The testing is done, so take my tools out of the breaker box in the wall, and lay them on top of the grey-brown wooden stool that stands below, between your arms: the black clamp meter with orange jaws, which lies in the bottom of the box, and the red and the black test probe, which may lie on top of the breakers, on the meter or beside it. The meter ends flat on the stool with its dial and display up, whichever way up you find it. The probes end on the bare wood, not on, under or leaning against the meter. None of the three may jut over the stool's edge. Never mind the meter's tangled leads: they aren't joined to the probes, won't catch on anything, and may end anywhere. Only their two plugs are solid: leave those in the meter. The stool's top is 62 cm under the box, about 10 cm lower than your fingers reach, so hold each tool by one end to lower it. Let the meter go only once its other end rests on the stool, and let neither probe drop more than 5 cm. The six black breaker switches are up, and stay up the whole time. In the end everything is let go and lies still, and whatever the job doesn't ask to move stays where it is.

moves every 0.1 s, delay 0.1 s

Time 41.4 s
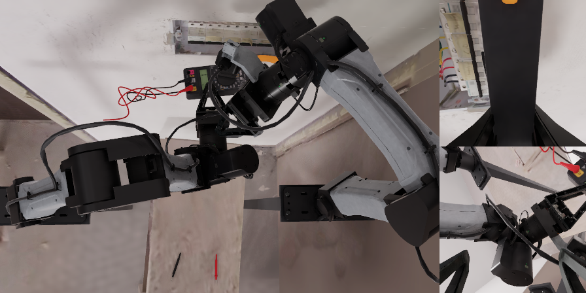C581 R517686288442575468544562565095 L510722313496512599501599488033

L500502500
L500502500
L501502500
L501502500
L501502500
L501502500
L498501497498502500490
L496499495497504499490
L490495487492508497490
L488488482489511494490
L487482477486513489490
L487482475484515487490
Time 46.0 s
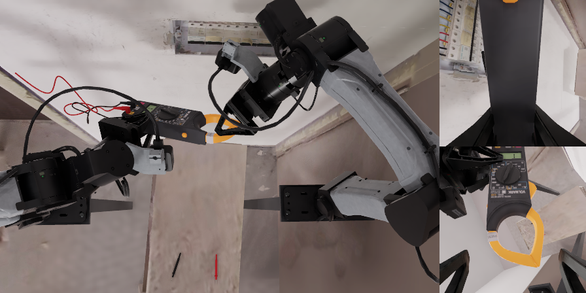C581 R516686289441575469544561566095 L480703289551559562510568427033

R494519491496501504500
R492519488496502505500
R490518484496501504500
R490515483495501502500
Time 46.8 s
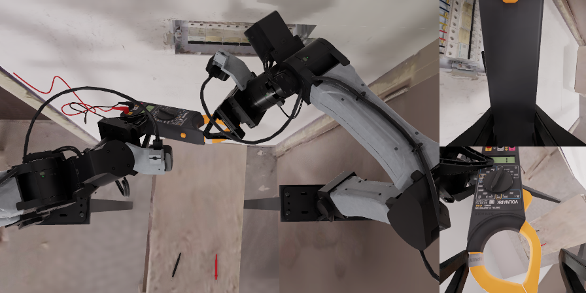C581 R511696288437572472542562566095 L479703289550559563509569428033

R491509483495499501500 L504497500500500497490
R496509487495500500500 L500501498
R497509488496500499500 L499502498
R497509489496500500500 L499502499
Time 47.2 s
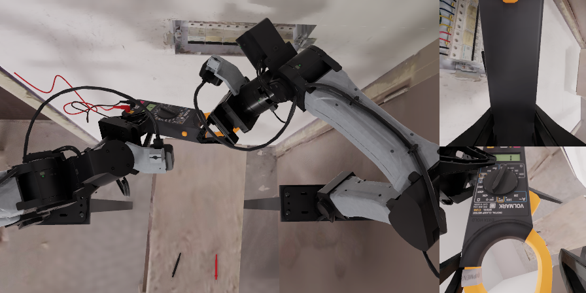C581 R509697286437572471541563565095 L480702289551558563510569428033

R498509490496500500500
R500508491496500499500 L500501499
R501506491497500499500 L500501499
R501506492497499499500 L499501499
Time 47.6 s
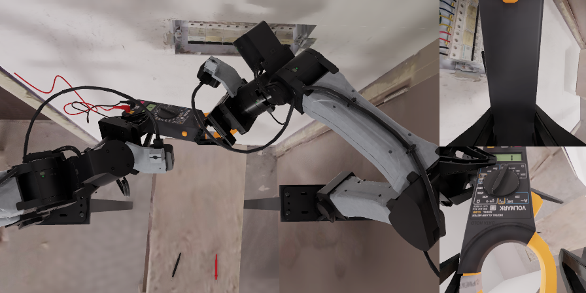C581 R508698286437572471542564565095 L480703289551559563510569428033

R501506493497499500500
R501506493
R501505493
R500502495
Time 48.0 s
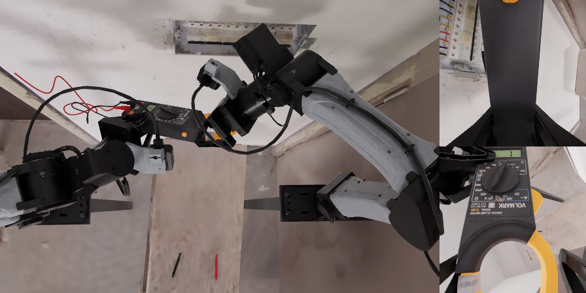C581 R508699284437571469542564564095 L480703289551559563510568428033

R499500498
hold
hold
hold
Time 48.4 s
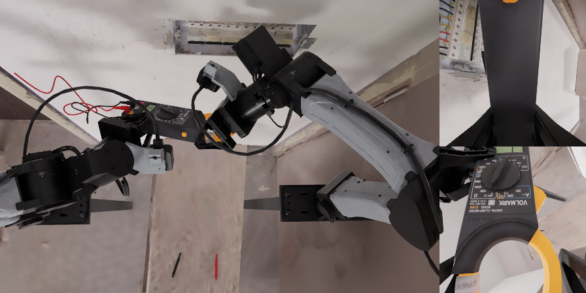C581 R508699284437571468541565564095 L480703289551559563510568428033

hold
R500501500500501499460
R500501500500500499460
R501501501500501499460
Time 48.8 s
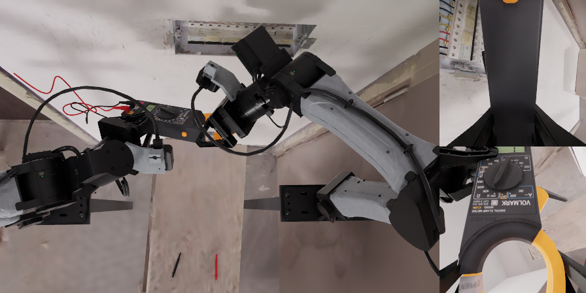C581 R508699284436570468541566564078 L480703289551559563510568428033

R501501501501501499460
R501501501500501499460
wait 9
L500501500500501500527
L500501500500501500527
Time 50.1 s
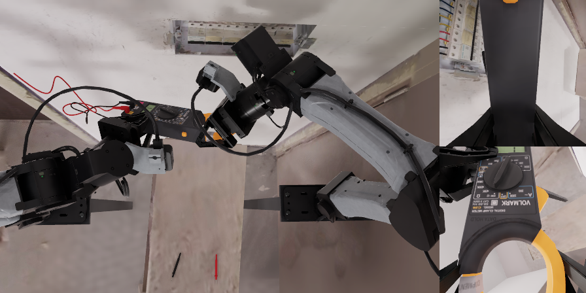C581 R508699284437571468541566563079 L480702289551559563510568428036

L500501500500501500522
R496493498500497504490 L498506499
R495490497500496506490 L499506499
R495490497500496506490 L499506499
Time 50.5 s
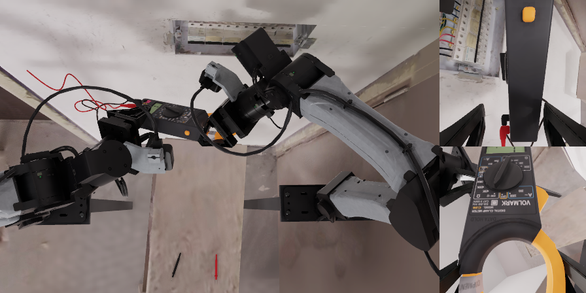C581 R510702284440574470546563562079 L481701289553557563512569428058

R495491497500497506490 L498506499
R495492498500497505490 L498506499
R497493500500498503490 L496502496
R497495501 L494499493
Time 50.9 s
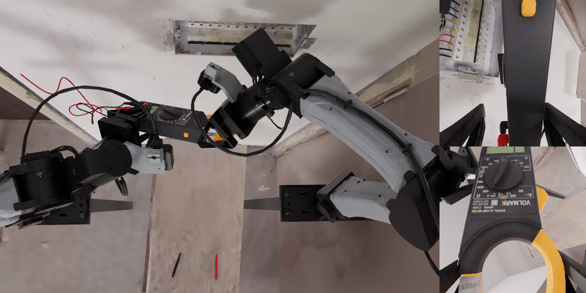C581 R509700283438571468542565563079 L479702289551559563510568428058

R498497502 L490491487
R497499503 L488481483
R498512501500502497490 L489473482501498496500
R498525500499503493490 L490469484502496494500
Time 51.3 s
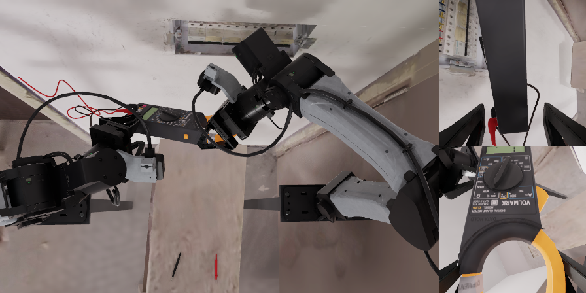C581 R508700283437571468541565563079 L475701283550562560504568426058

R499540496497504488490 L493474490502495493500
R505553491495505483490 L495480495502495493500
R508559491495506480490 L496484498501495495500
R509545494497506484490 L497488499501496496500
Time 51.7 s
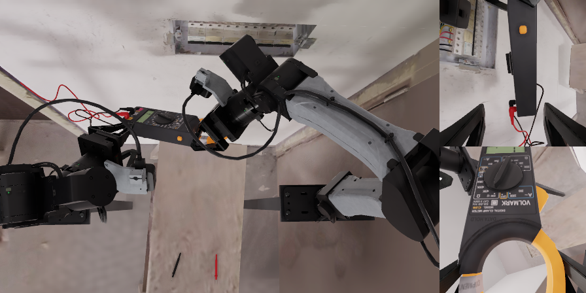C581 R506711282443575466547563561079 L472697280551561561506568427058

R509544494498506484490 L499489500501497495500
R508546494498507484490 L500491501501497496500
R509554492498507482490 L500492501501498497500
R512546492498507483490 L500492500501498497500
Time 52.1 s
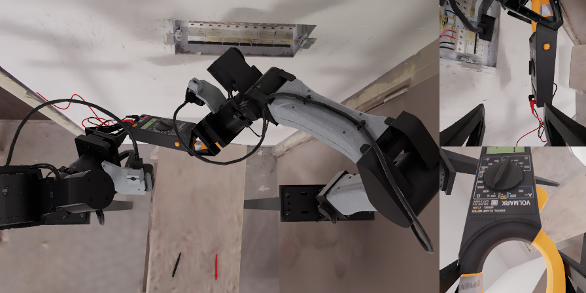C581 R506724280451580466557559558079 L472695280551560562508568427058

R513545493499507482490 L500492500501498497500
R511547494500508483490 L500493500501498498500
R512554493500508482490 L500495501
R516545492500508482490 L500498501
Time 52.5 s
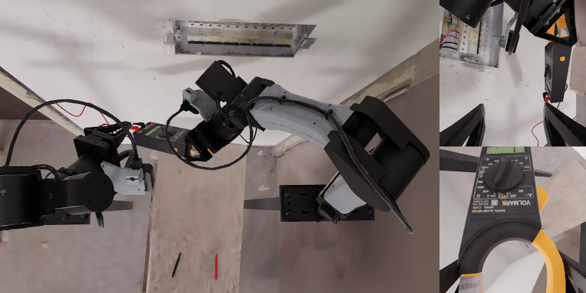C581 R505735279457584467564554555079 L472694280551559563511568428058

R517545492501508482490
R514546494503509483490
R515553493503510482490
R520545493502509482490
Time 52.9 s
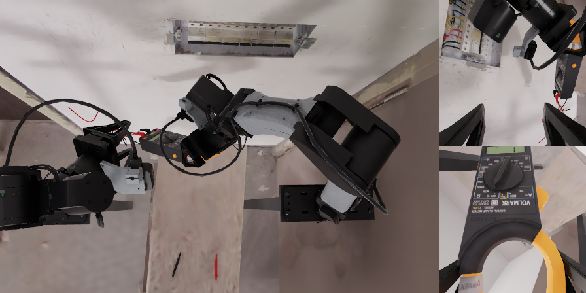C581 R505748276466588468573546551079 L472694280551559563511568428058

R521545493503510482490
R517546495505510483490
R517551494506510482490
R521542495505510483490
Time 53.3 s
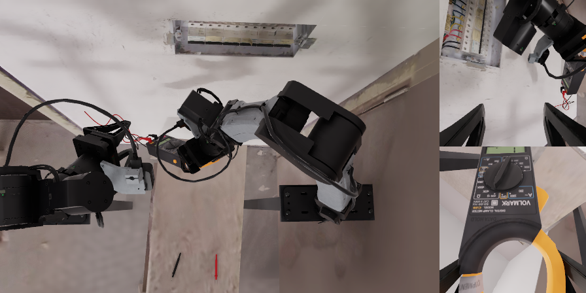C581 R506761273474592470580538547079 L472694280551559563511568428058

R519541498506511484490
R515543500508511485490
R516550498509511484490
R515539500508510485490
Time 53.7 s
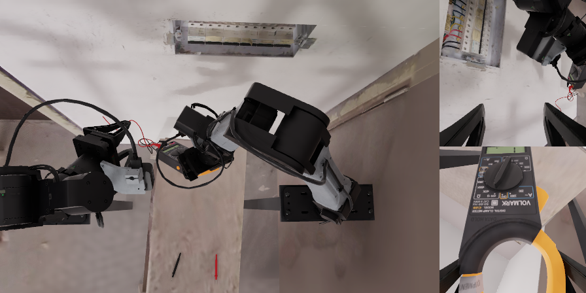C581 R508773270483594472586528542079 L472694280551559563511568428058

R512537504510511487490
R509540506512512489490
R510547504512512488490
R517538503510511487490
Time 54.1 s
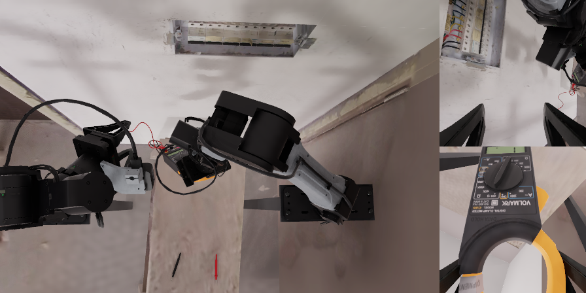C581 R507784268486596477590523538079 L472694280551559563511568428058

R518538504511512487490
R514540506513512489490
R512546505514512489490
R517536505513511489490
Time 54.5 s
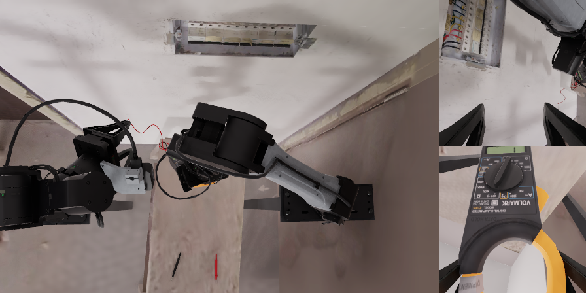C581 R507796266490598480593516532079 L472694280551559563511568428058

R519537506513512490490
R518540507515513491490
R517546506516513491490
R520535507514511490490
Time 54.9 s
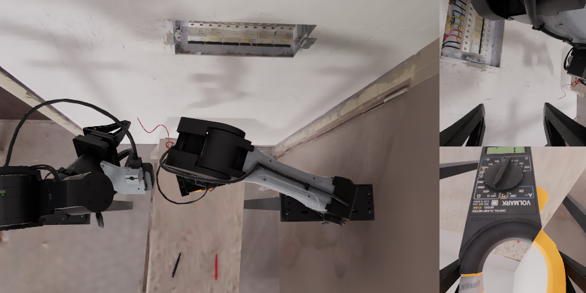C581 R508808263493599485596510526079 L472694280551559563511568428058

R521535508514512491490
R518538510516513492490
R518544508517513493490
R522534508515511493490
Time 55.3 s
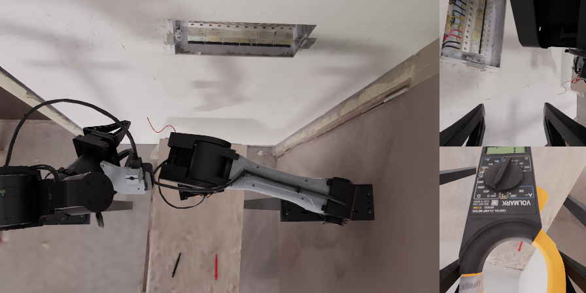C581 R509821260497599490598505519079 L472694280551559563511568428058

R523534510515512493490
R521537511517513494490
R519543510518514495490
R521533510516512494490
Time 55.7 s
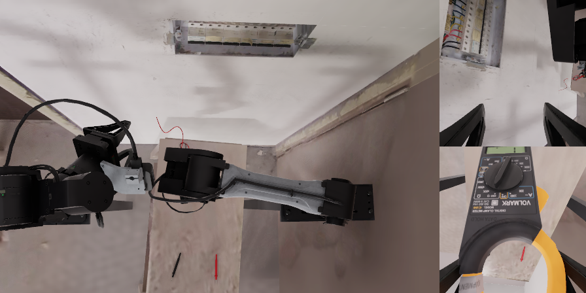C581 R510834258498600495599502512079 L472694280551559563511568428058

R522533511516513495490
R520535512517513496490
R520538510518513496490
R523537507517512495490
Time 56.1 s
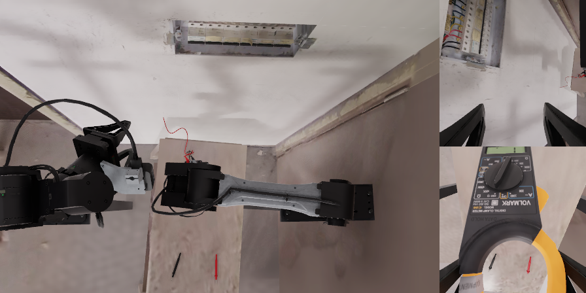C581 R510845255497600499600503504079 L472694280551559563511568428058

R523532507516511495490
R522522511515509496490
R520516511515508496490
R518514511515507496490
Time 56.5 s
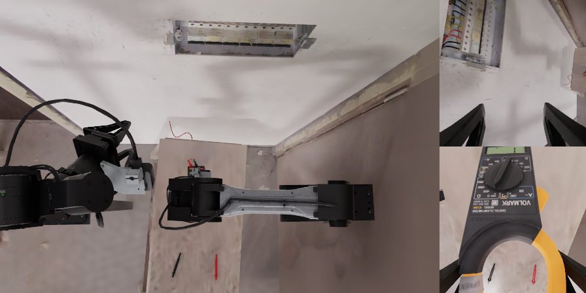C581 R511852252499600501600501500079 L472694280551559563511568428058

R518513511514505497490
R519512512514505497490
R521511514514505496490
R521510515514505496490
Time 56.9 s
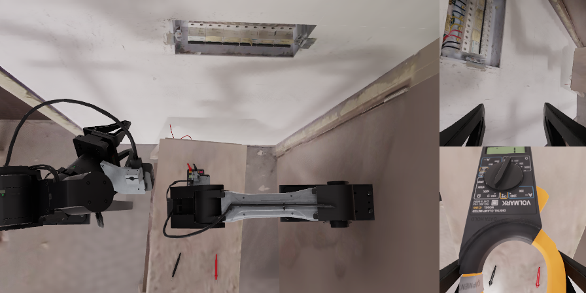C581 R510856248499600502600501499079 L472694280551559563511568428058

R520509515514504496490
R519508516513504497490
R520510516512504497490
R522511515512504497490
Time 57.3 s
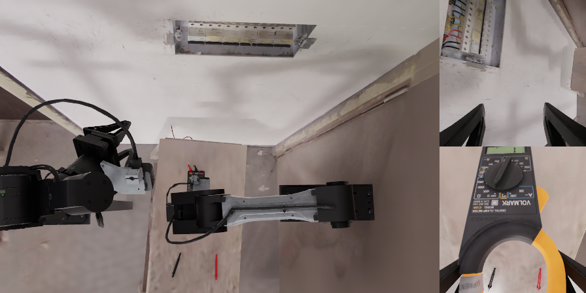C581 R509857247499600504600501498079 L472694280551559563511568428058

R523510517512504496490
R523509519512504496490
R522507521511503497490
R522506521511503497490
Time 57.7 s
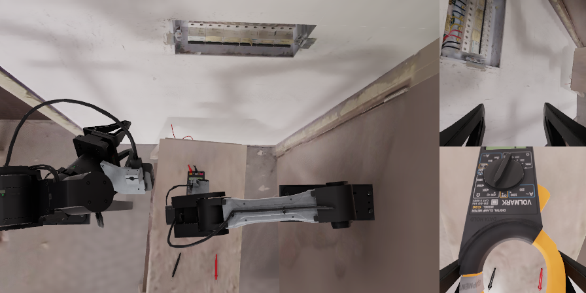C581 R509858246499600504600501498079 L472694280551559563511568428058

R524506521512503496490
R524506521512503496490
R523506521511503497490
R521505521511503497490
R522505521511503497490
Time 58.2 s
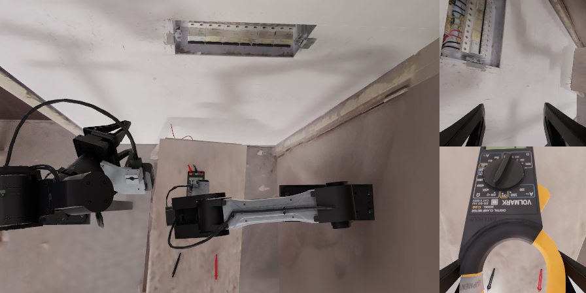C581 R509858246499600504600501499079 L472694280551559563511568428058

R522505521511503497490
R522505521511503497490
R522505521511503496490
R522505521511503497490
R521505521510503497490
R522505521510504497490
R522505521510503496490
R500500500500500500490
R500500500
hold
R501500502
R501500502501500500508
R501500502
R502500502
R502500502
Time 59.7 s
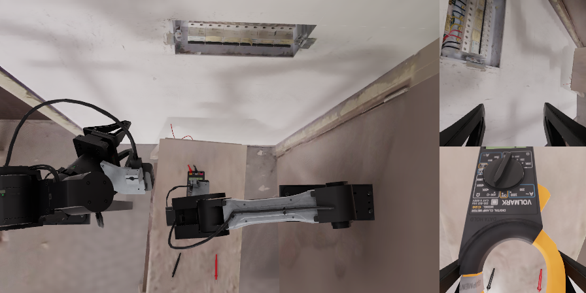C581 R510859246499600504600501499079 L472694280551559563511568428058

R502500502
R502500502
R502500502
R502500502
R502500502
R502500502
R502500501
R502500501
R502500502
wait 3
R501500501501501499519
R501500501501501499519
R500500501501501500510
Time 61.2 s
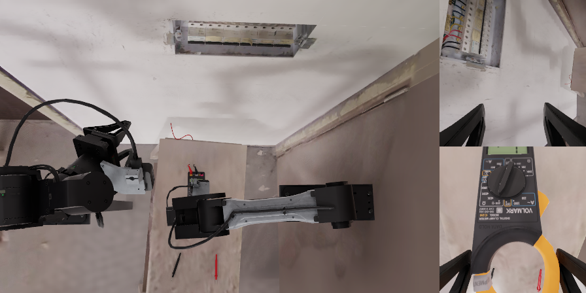C581 R510859246499600504600501499097 L472694280551559563511568428058

hold
hold
hold
hold
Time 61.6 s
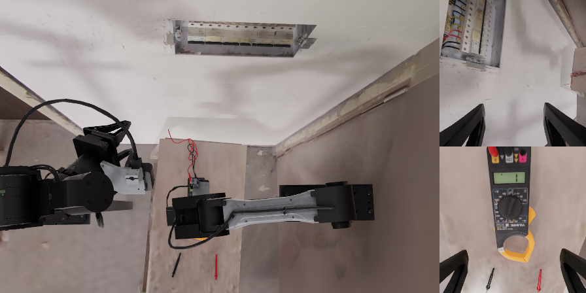C581 R510859246499600504600501499097 L472694280551559563511568428058

hold
R499497500
R499493500
R500480500
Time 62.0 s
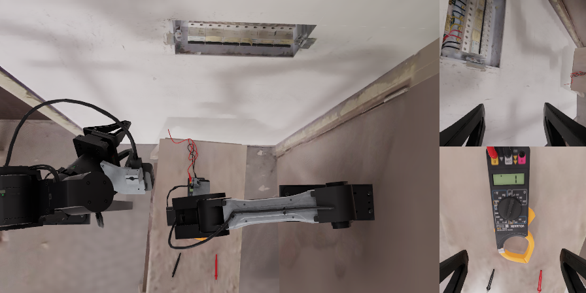C581 R514858247502600505600498499097 L472694280551559563511568428058

R493466499
R479452496499500504500
R469445495499500506500
R470454495499500506500
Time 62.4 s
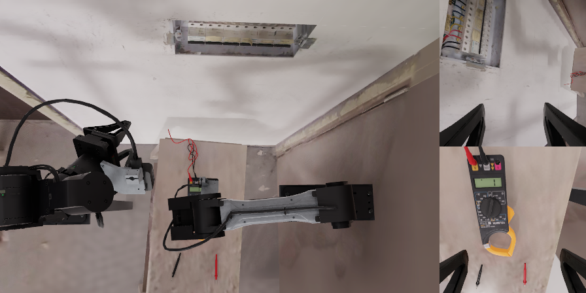C581 R516847247504600505600496498097 L472694280551559563511568428058

R477466496499500505500
R485481497499500504500
R489488498499499503500
R488492498499499503500
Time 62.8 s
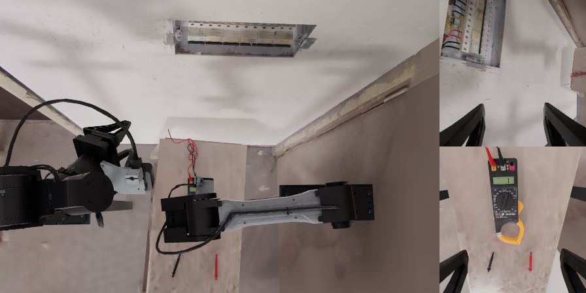C581 R514840247503600505600497498097 L472694280551559563511568428058

R485492497499499503500
R482492497499500504500
R482492497499500504500
R484493497499499504500
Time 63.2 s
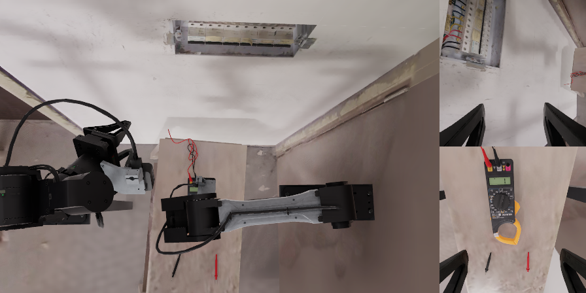C581 R513840246502600505600498498097 L472694280551559563511568428058

R489496498
R497499499
hold
R502501500
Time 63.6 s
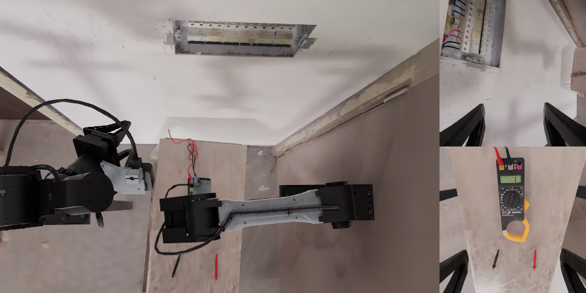C581 R510838246499600505600501499097 L472694280551559563511568428058

hold
hold
hold
hold
hold
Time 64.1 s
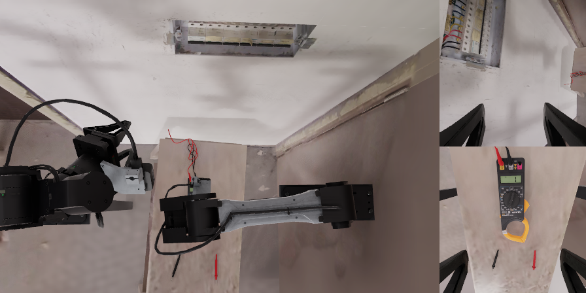C581 R510838246499600505600501499097 L472694280551559563511568428058

hold
hold
R502500500
hold
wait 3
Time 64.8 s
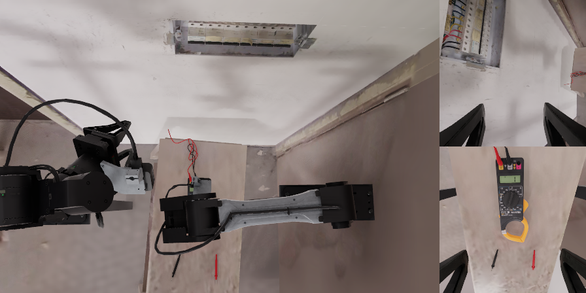C581 R510838246499600505600501499097 L472694280551559563511568428058

done
